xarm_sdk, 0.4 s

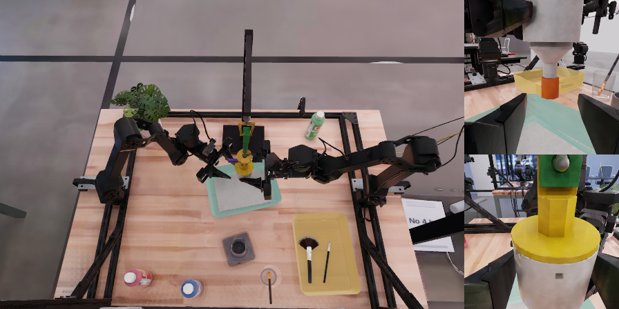R 34 -10 211, 2 99 -15, 100 -2 0, 58. L 59 25 137, -58 -81 4, -81 58 0, 46. Camera -296 12 1025, 43 2 -90, 1 -100 -1
right.set_servo_cartesian([33.5, -10.1, 210.6, 179.0, -81.4, 89.6])
right.set_gripper_position(615)
left.set_servo_cartesian([59.5, 25.0, 136.6, -3.6, -87.4, 57.9])
left.set_gripper_position(488)

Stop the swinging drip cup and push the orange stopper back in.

right.set_gripper_position(482)
left.set_servo_cartesian([66.1, 33.4, 136.3, 3.2, -87.7, 50.9])
left.set_gripper_position(493)
